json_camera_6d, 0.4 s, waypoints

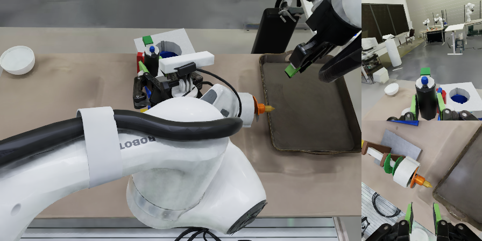R 272 -123 716, -29 48 83, 81 -33 48, 34. L -57 -107 604, -43 -68 59, 90 -31 30, 30. Camera 858, 2 -51 -86
{"right": {"position": [0.272, -0.123, 0.716], "rotation": [-0.503, -0.811, 0.299, 0.814, -0.329, 0.478], "gripper": 0.034}, "left": {"position": [-0.057, -0.107, 0.604], "rotation": [0.021, -0.664, -0.747, 0.903, -0.308, 0.299], "gripper": 0.030}}

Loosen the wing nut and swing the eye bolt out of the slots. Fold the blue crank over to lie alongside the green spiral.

{"right": {"position": [0.358, -0.128, 0.721], "rotation": [-0.168, -0.884, 0.436, 0.847, 0.097, 0.522], "gripper": 0.034}, "left": {"position": [0.027, -0.103, 0.621], "rotation": [0.468, -0.632, -0.618, 0.875, 0.232, 0.424], "gripper": 0.000}}
